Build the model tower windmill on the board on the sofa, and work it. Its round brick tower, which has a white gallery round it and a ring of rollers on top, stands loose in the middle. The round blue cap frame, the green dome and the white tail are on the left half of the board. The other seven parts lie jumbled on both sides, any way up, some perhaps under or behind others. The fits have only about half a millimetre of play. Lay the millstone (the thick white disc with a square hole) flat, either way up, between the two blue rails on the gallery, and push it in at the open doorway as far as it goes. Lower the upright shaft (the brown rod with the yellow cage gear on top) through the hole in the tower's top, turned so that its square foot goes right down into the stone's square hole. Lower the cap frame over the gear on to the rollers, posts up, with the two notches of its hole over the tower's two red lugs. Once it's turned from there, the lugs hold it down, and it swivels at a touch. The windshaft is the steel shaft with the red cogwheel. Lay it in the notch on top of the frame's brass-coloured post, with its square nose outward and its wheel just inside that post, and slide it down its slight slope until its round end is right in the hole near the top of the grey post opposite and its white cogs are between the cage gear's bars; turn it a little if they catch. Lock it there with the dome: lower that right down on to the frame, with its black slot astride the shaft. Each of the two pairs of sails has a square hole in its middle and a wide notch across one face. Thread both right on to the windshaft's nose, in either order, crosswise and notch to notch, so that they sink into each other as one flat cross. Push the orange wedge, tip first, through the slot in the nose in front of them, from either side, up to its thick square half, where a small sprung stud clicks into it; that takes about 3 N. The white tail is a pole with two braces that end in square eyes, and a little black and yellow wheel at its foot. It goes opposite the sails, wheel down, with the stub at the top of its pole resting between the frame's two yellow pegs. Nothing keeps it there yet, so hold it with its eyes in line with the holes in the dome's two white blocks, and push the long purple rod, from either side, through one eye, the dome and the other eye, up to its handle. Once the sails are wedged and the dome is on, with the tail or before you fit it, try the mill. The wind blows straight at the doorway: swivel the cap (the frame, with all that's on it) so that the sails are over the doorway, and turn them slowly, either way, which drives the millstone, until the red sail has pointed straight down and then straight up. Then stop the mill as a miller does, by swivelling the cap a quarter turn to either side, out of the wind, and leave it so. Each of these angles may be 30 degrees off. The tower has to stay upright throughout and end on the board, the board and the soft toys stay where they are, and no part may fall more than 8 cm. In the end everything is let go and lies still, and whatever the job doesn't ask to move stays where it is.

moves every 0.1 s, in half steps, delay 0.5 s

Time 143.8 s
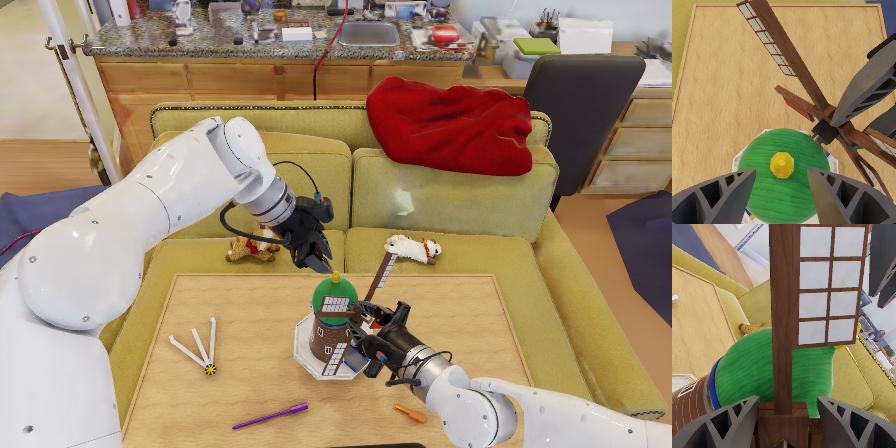C543 R511680380442523578540425552036e619631286 L499661394553585501501500400029e435586318

R518492471
R509496483
R507496487
R508496486
R509496483
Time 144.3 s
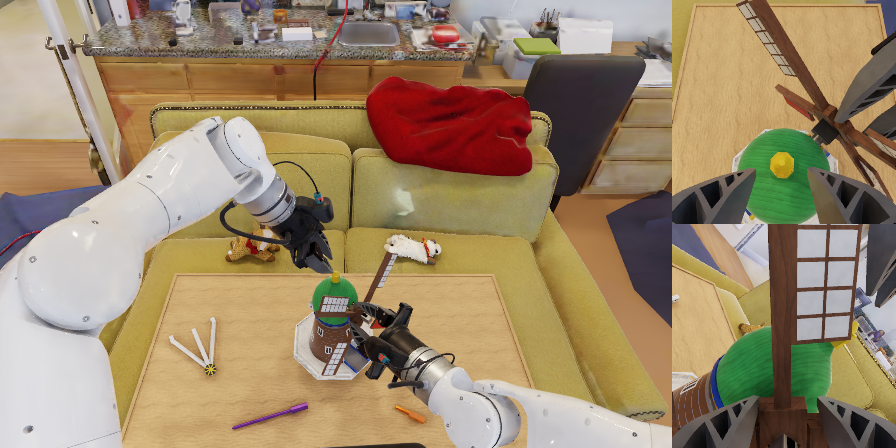C543 R512679378442523578540425552036e619630285 L499661394553585501501500400029e435586318

R507498484
R506498485
R507498487
R507498487
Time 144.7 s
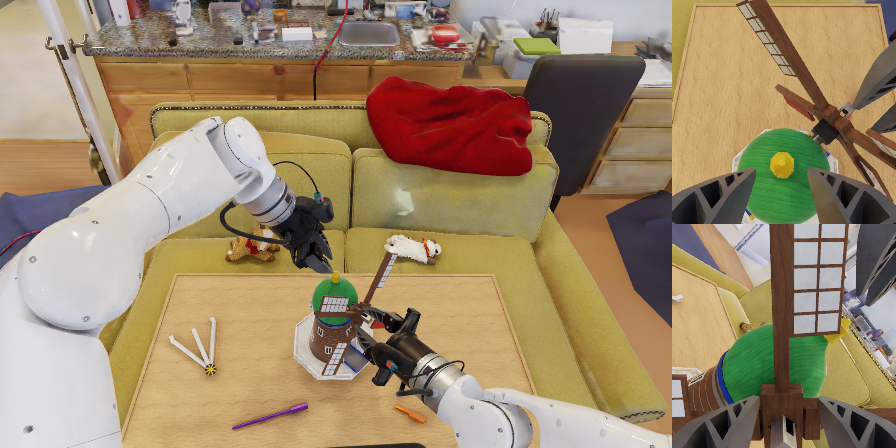C543 R515678375442523578540425552036e621628281 L499661394553585501501500400029e435586318

R503500494
hold
hold
hold
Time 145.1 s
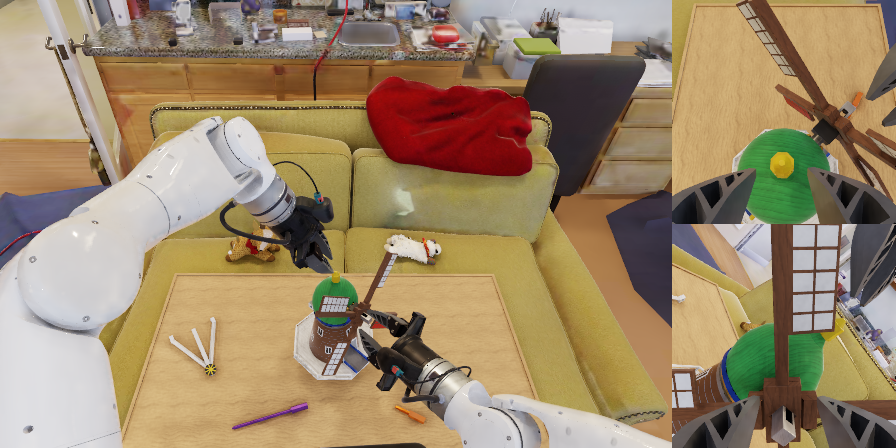C543 R516677372442523578540425552036e622626277 L499661394553585501501500400029e435586318

R515526490487502501500
R532550480473504501500
R534546483477504499500
R532542484479504500500
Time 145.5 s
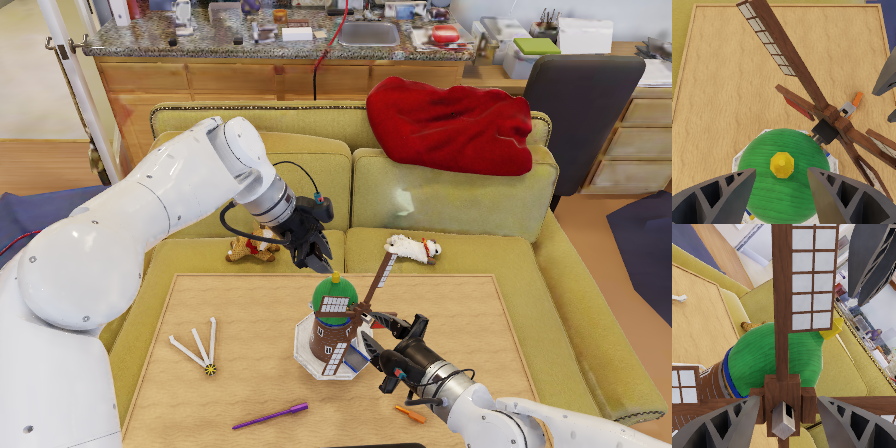C543 R517677371442523578540425552036e622625276 L499661394553585501501500400029e435586318

R538552481473504501500
R536546487478504501500
R537544489478504501500
R539552483473504501500
R537542489479504500500
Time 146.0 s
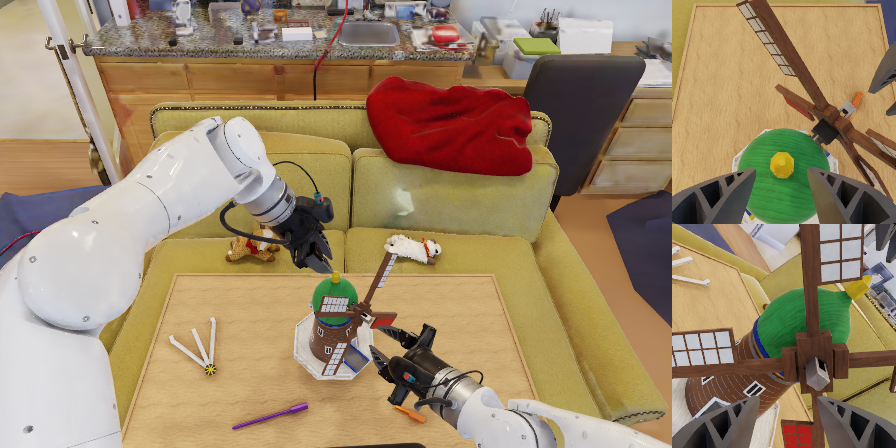C543 R522685368443535575541433562036e623623272 L499661394553585501501500400029e435586318

R536542487479504500500
R539552483473504501500
R536544487478504501500
R537544489479504500500
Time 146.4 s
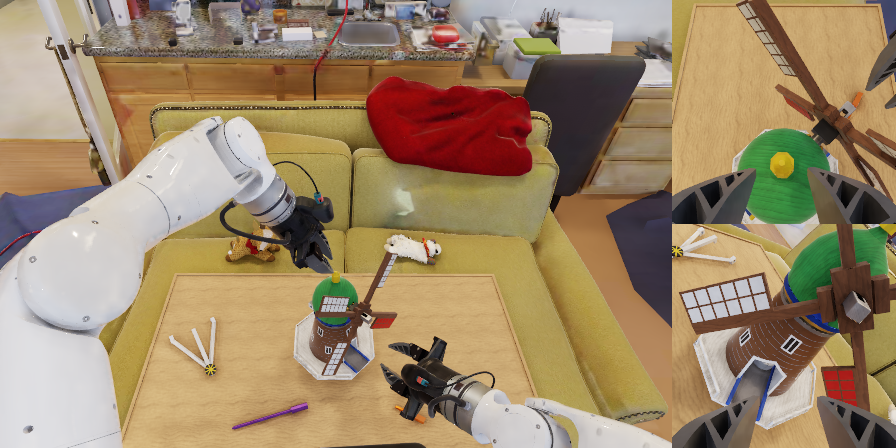C543 R529696363444547568544447572036e624621269 L499661394553585501501500400029e435586318

R539552483475504500500
R536546487477504499500
R533544486477504499500
R533544486478504501500
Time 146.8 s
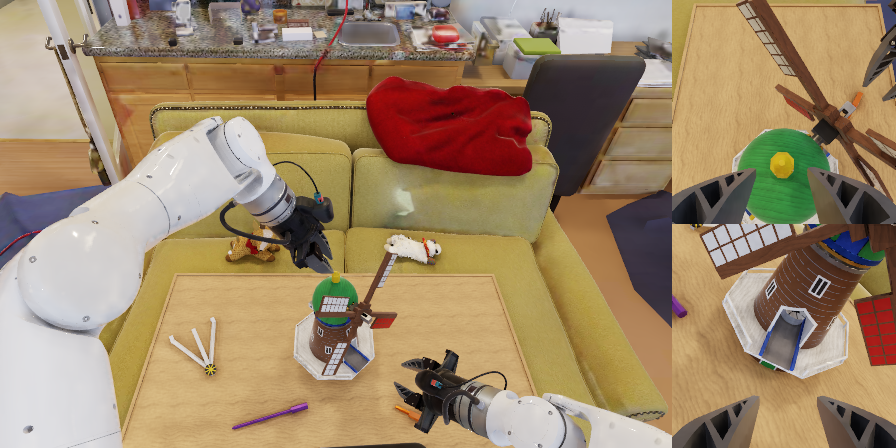C543 R535705360445558560546460580036e624620267 L499661394553585501501500400029e435586318

R533542489479504500500
R519526494488502500500
R513520495491502500500
R514522492489502501500
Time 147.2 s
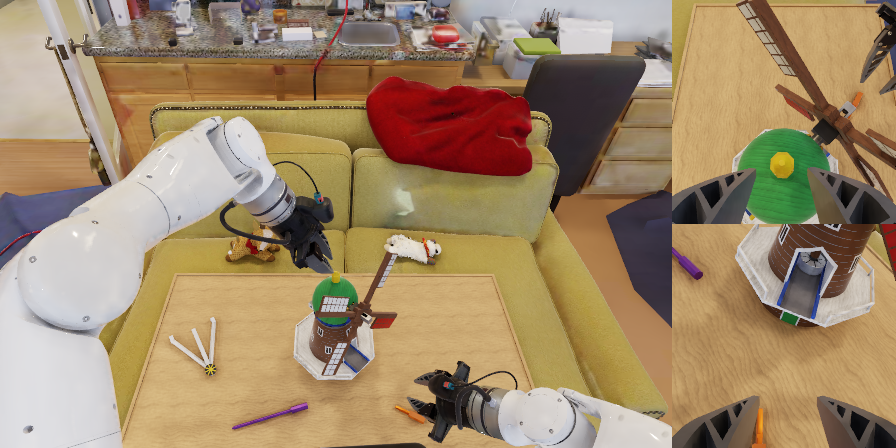C543 R542715356446567551547474584036e624620267 L499661394553585501501500400029e435586318

R516524491488502500500
R514522492488502500500
R510516494491500500500
R510514497494500501500
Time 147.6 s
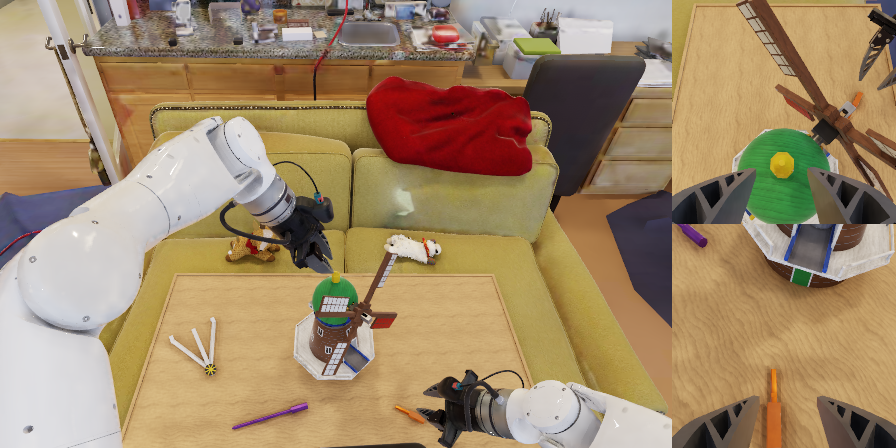C543 R547721354447573544549484586036e624621268 L499661394553585501501500400029e435586318

R508512498496502500500
R507512496494502501500
R508514493493500499500
R508510498
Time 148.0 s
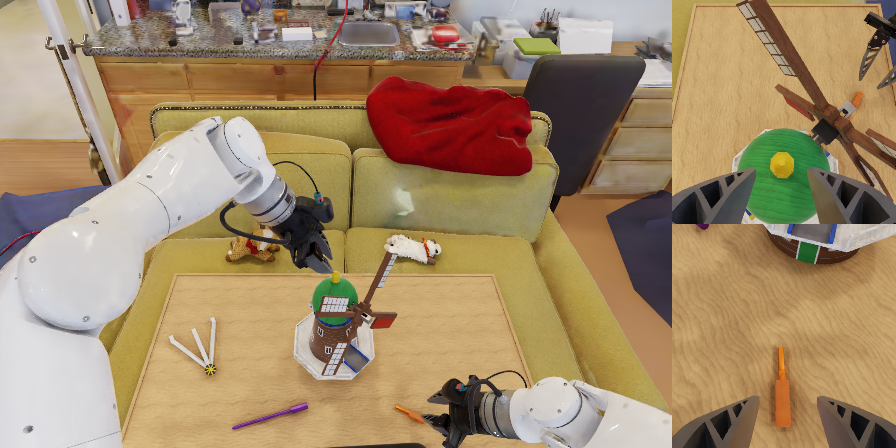C543 R550725352447576539550491586036e624622269 L499661394553585501501500400029e435586318

hold
hold
hold
hold
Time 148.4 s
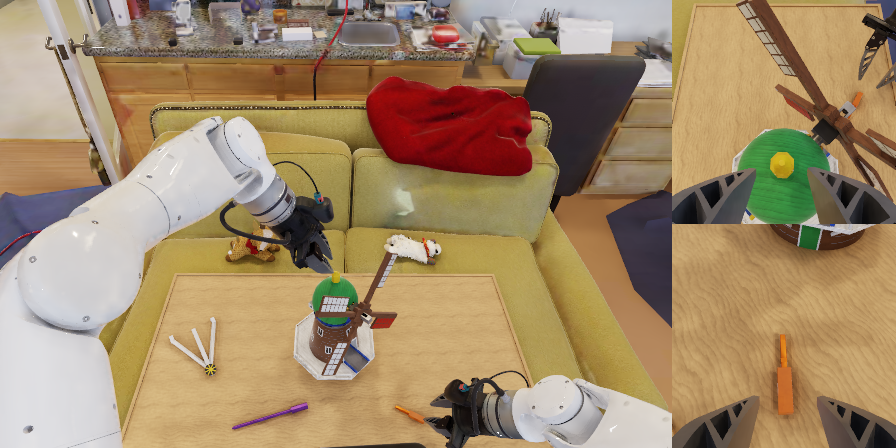C543 R552728351447577536551495586036e624622270 L499661394553585501501500400029e435586318

R492516507497498504500
R487528510496496505500
R487532510496496505500
R490526508497496502500
R496518505
R495514503
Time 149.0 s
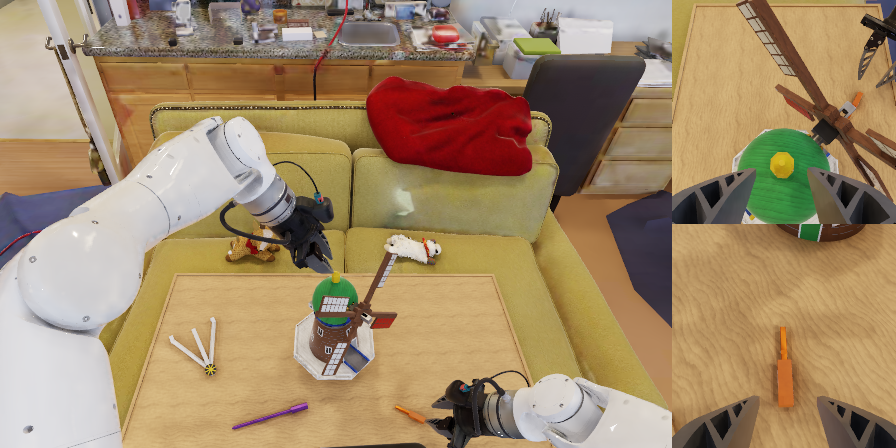C543 R552729351447578535550495586036e623622271 L499661394553585501501500400029e435586318

R495514503
R493514504
R493514504
R493514504
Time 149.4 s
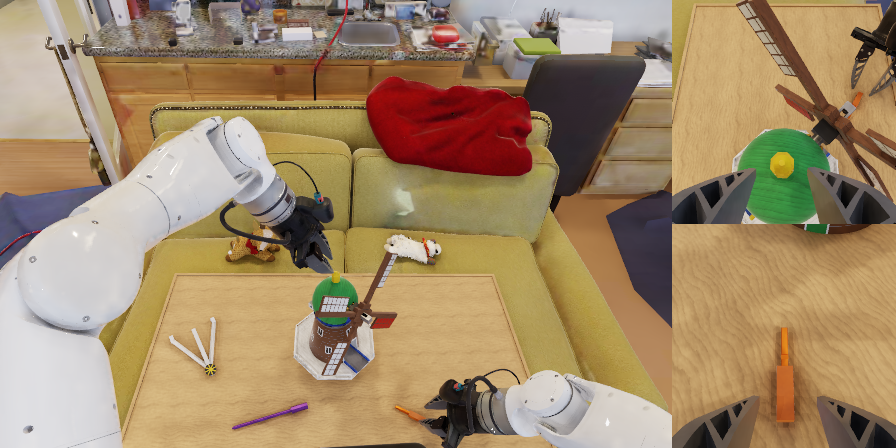C543 R550734353444577531548499588036e622626277 L499661394553585501501500400029e435586318

R494512501
R497506502499500503463
R498502501499500503463
R501500502500500500477
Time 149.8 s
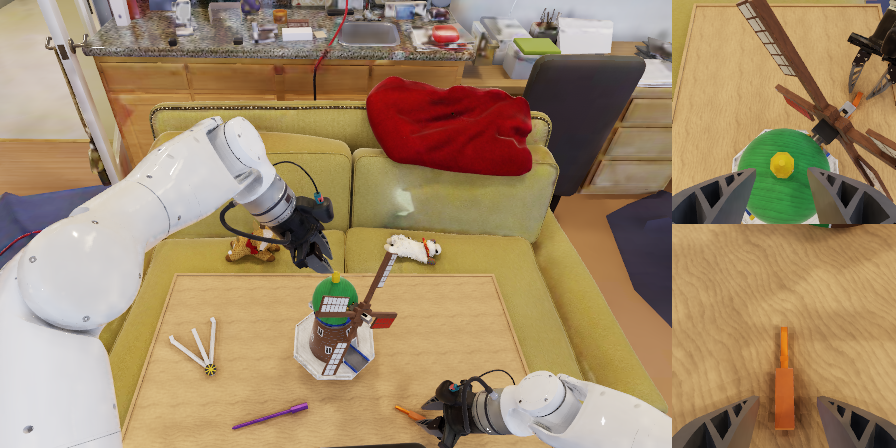C543 R549737354444577531548499588036e621628279 L499661394553585501501500400029e435586318

R499500498500500500491
R499500498500500500491
R500500500500500500491
hold
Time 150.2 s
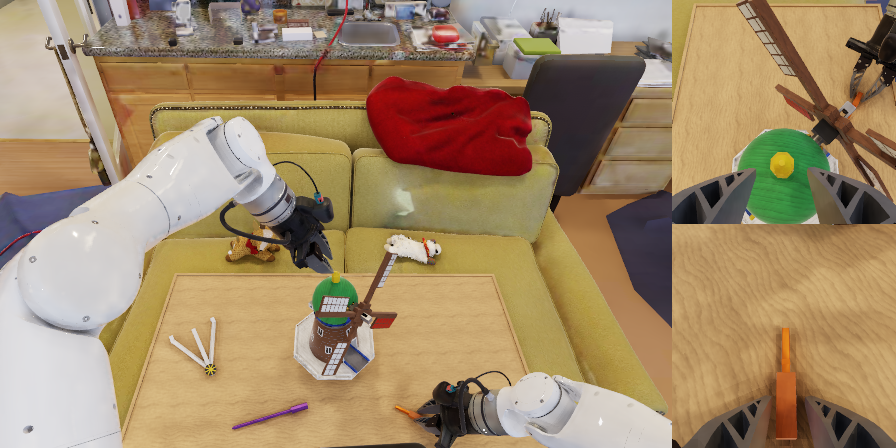C543 R548738354444577531547500588017e621629280 L499661394553585501501500400029e435586318

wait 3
R498454501503496498491
R496408505506490494491
R487406518516482491491
R480434522523474487491
R480456513522470486491
R482454517520472487491
R483454519519472485491
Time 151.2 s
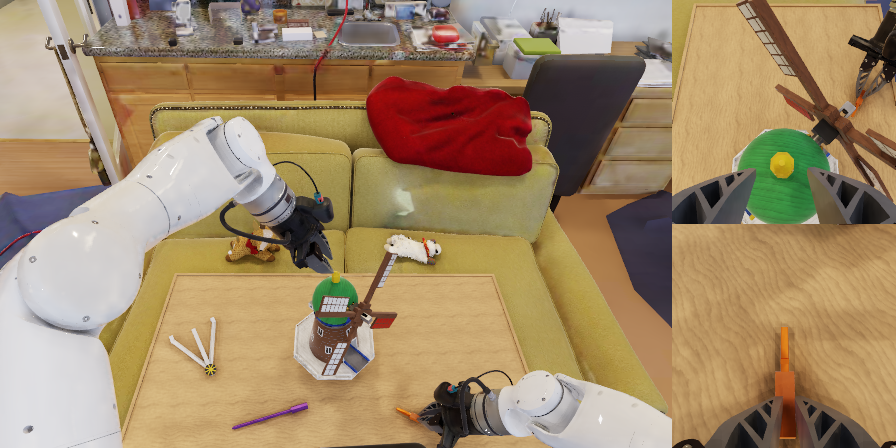C543 R548734353444578529545499589010e621627279 L499661394553585501501500400029e435586318

R483454519521472484491
R479454516522470486491
R478454514522470486491
R479454516522470486491
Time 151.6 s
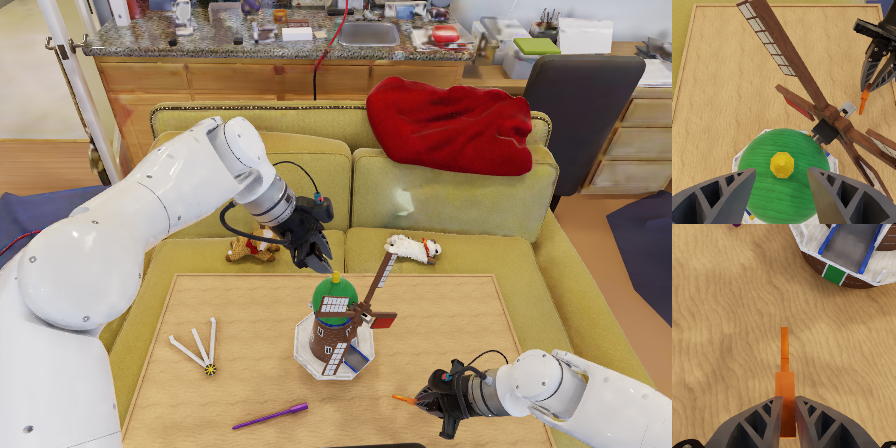C543 R545722356446579529528483595010e622624276 L499661394553585501501500400029e435586318

R479452516522470486491
R479454516522470486491
R479454516520470487491
R481454515519470485491
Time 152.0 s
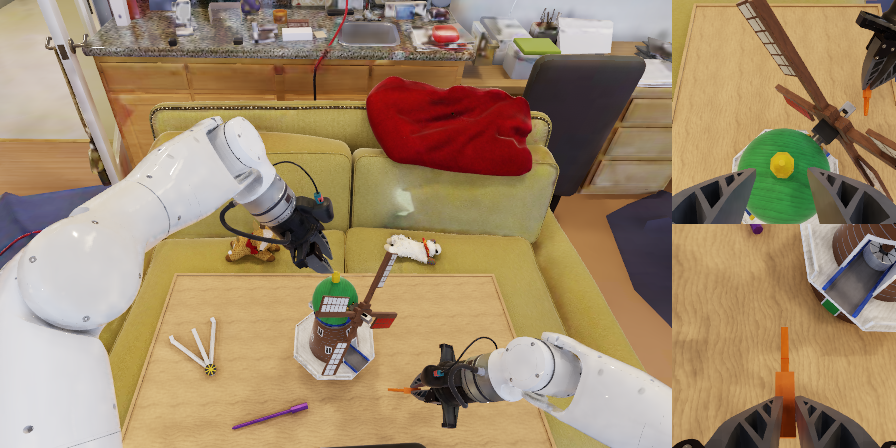C543 R542714358450581530505468595010e622623277 L499661394553585501501500400029e435586318

R482454517521472484491
R479454516522470486491
R478454514522470486491
R481454515522472486490
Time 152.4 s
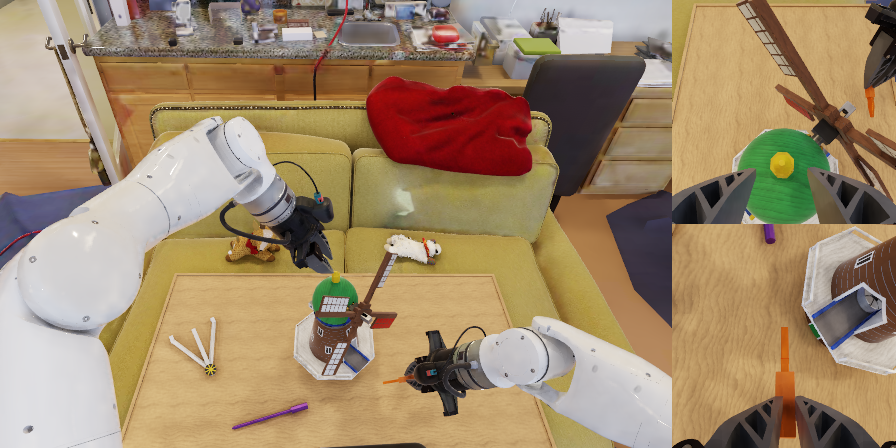C543 R539706361452582531481456588010e622622279 L499661394553585501501500400029e435586318

R480454513522470486490
R481454515521470484491
R481454515521472484490
R479454516522470486490e495506516
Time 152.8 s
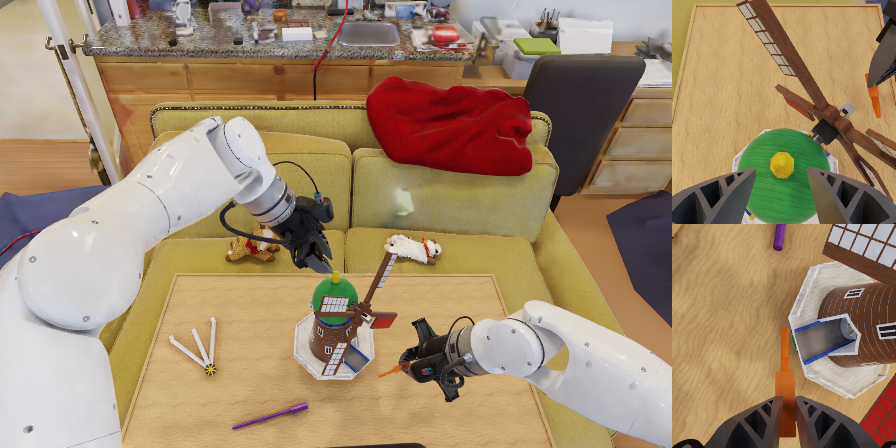C543 R536699363455583533458448575010e621621281 L499661394553585501501500400029e435586318

R481456515520470487490e494506515
R482458512519472485490
R483458514521472484491
R481454515522470486491
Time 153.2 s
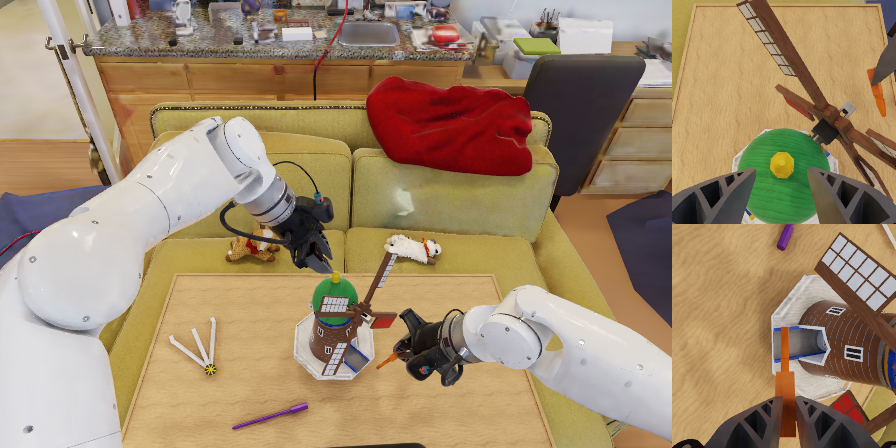C543 R532691366458583535439445556010e620621284 L499661394553585501501500400029e435586318

R483456514521472484490
R484460516521472484490
R480462513522470486491
R483468514522470486490
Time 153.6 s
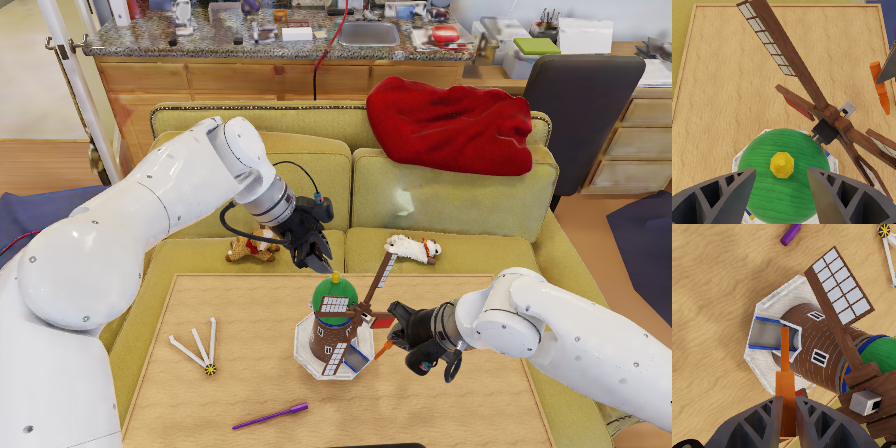C543 R529683368459583538423446534010e619621287 L499661394553585501501500400029e435586318

R483472514521472484491
R481474515519472485491
R481474515519470485490
R484472516522472486491
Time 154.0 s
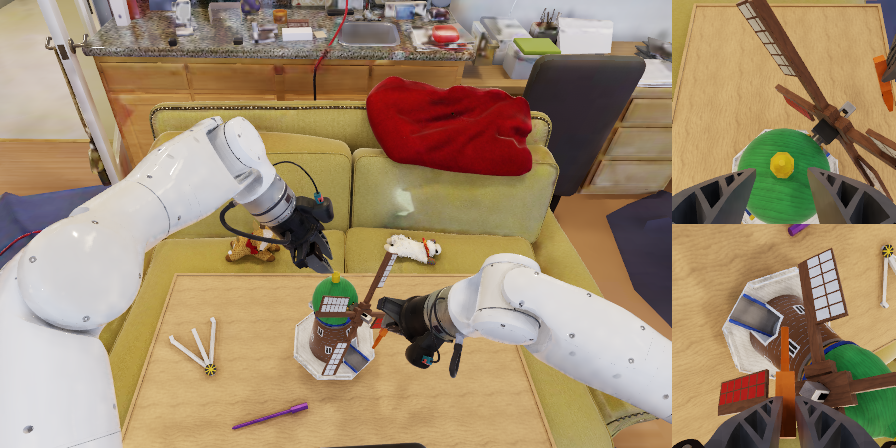C543 R526675371460582541412453509010e618620291 L499661394553585501501500400029e435586318

R483472514522472486490
R482474512519470485490
R482476512519472485490
R484482516522472486490
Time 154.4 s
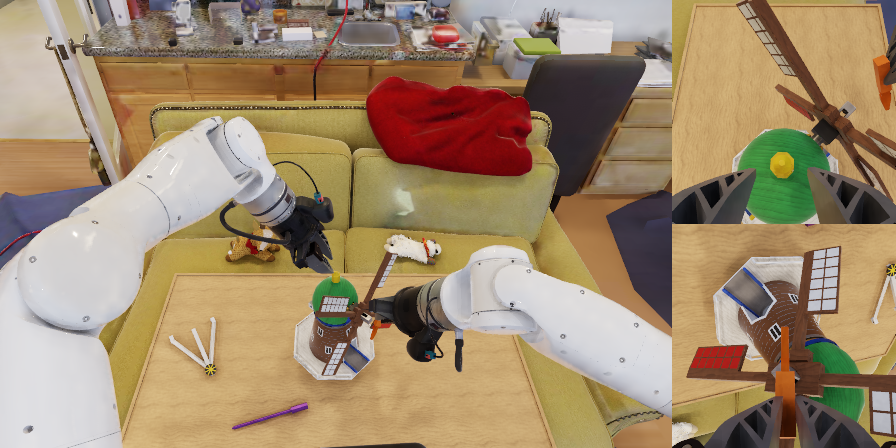C543 R522671373460581544408464483010e617619293 L499661394553585501501500400029e435586318

R483490514522470486490
R485496510517474486490
R487498510514478488491
R487496510511482491490
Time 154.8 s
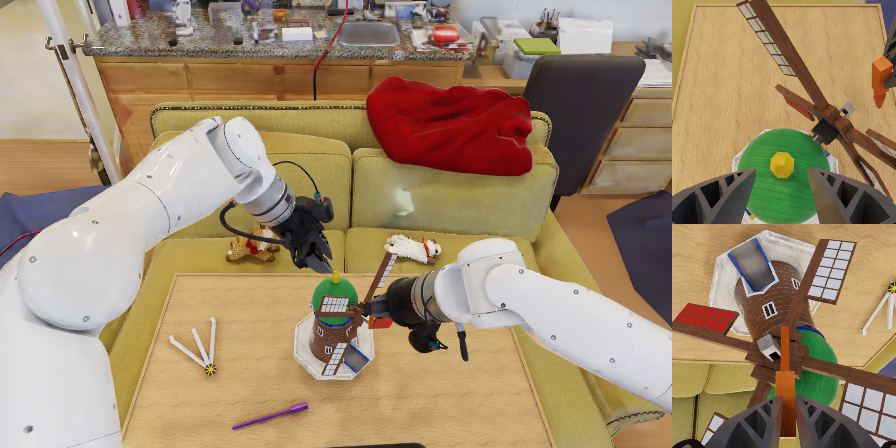C543 R519667376460579547411478460010e615618296 L499661394553585501501500400029e435586318

R489496509513482490491
R489496509515480490490
R488498507513482490490
R493498504506492494490e497486504
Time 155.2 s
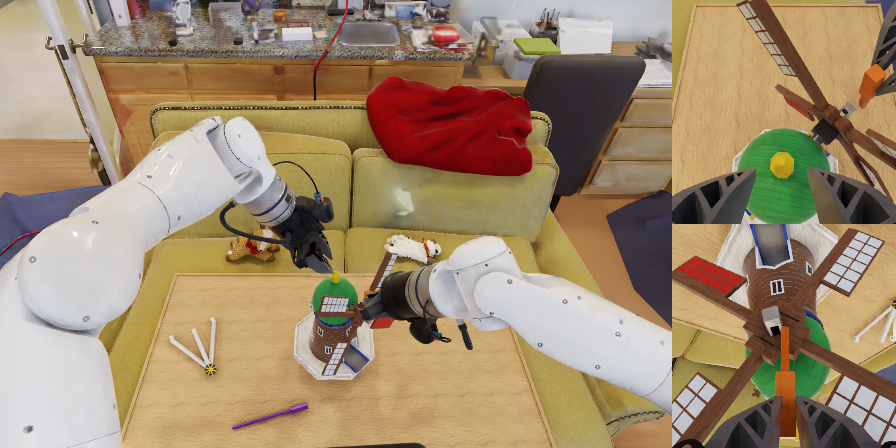C543 R516665378458576549419494441010e614619298 L499661394553585501501500400029e435586318

Re500486500
R501496502
hold
hold
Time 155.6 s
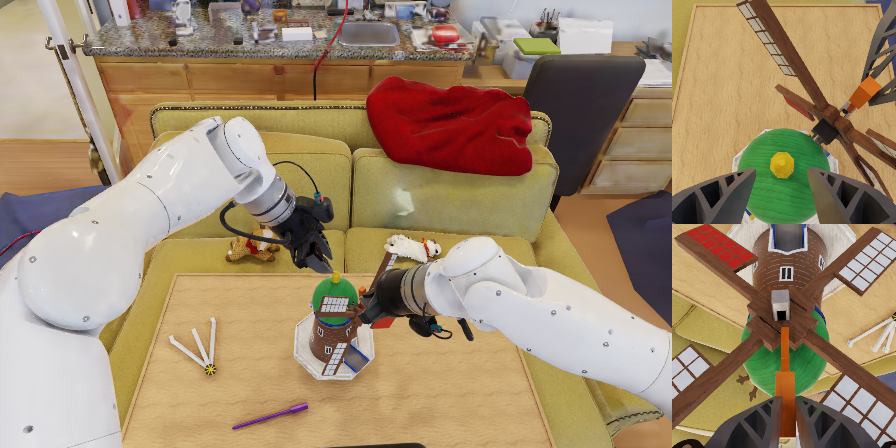C543 R514664380457575551428506430010e614619299 L499661394553585501501500400029e435586318

hold
hold
hold
R502506499
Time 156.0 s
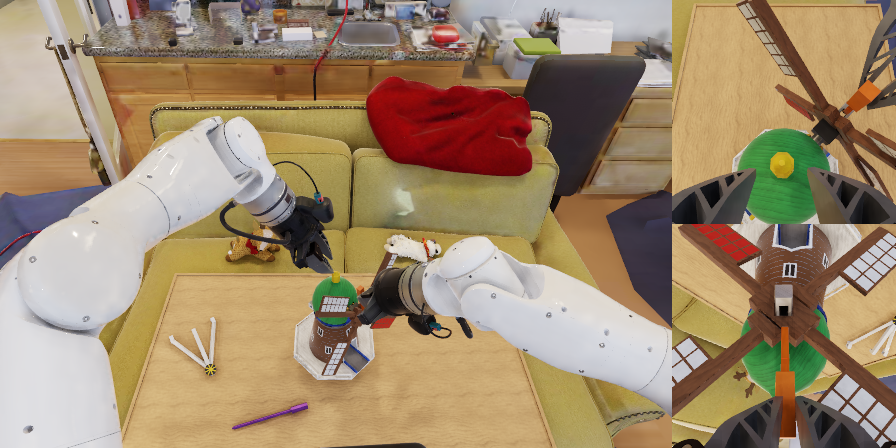C543 R513664380457574551430508429010e613618299 L499661394553585501501500400029e435586318

R502512499
R503516498501502502491
R505518497
R505514497e505486493
R502506499e503484496
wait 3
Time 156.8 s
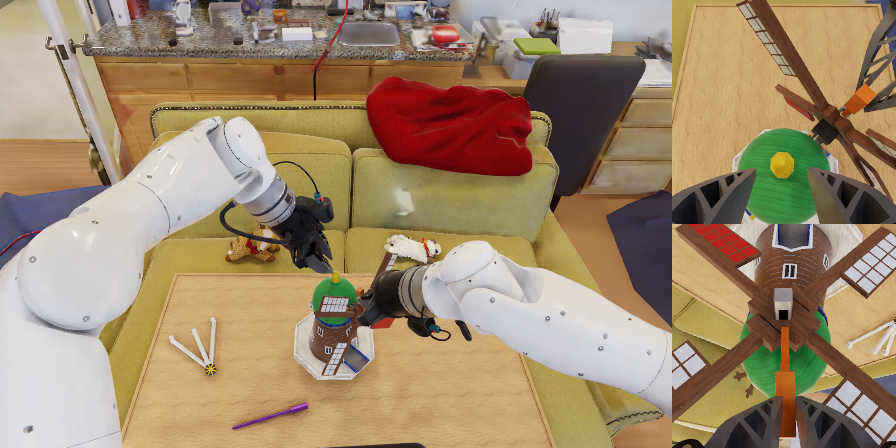C543 R514666380457574552430508429010e614618299 L499661394553585501501500400029e435586318

hold
R502502499
R502506499
R502508499
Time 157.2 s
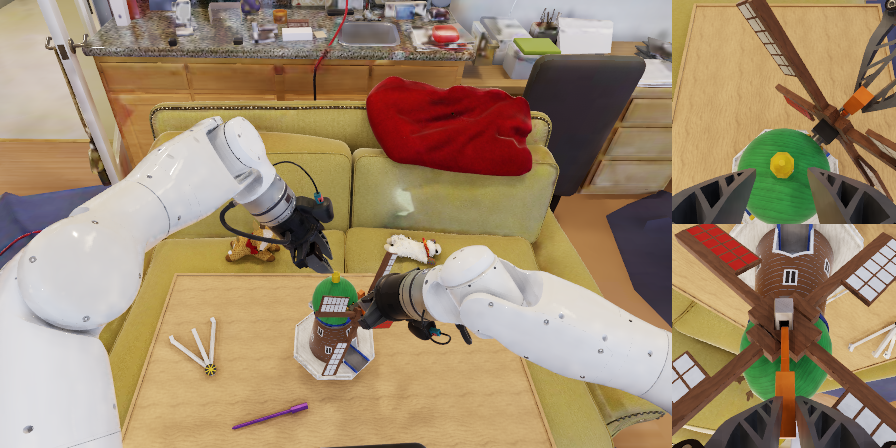C543 R514667380457574552429508430010e614617298 L499661394553585501501500400029e435586318

R502510499
R502506499
R500504500e500490500
Re500490500
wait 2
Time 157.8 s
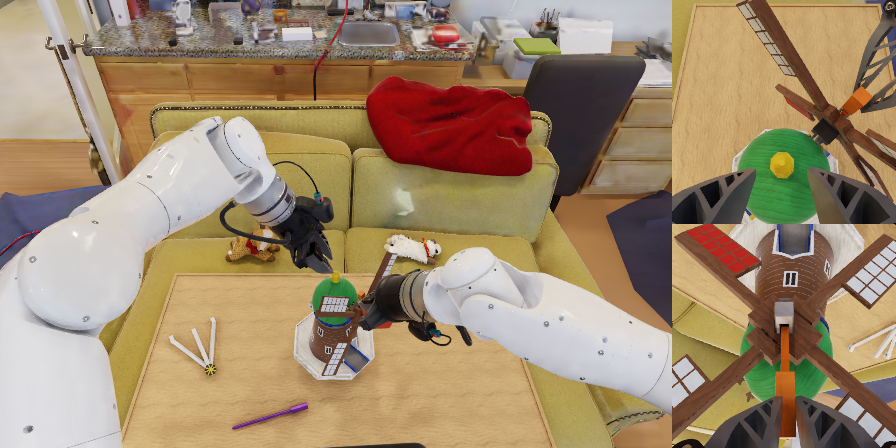C543 R514668380457574552429508430010e614617298 L499661394553585501501500400029e435586318

hold
hold
hold
R505500504
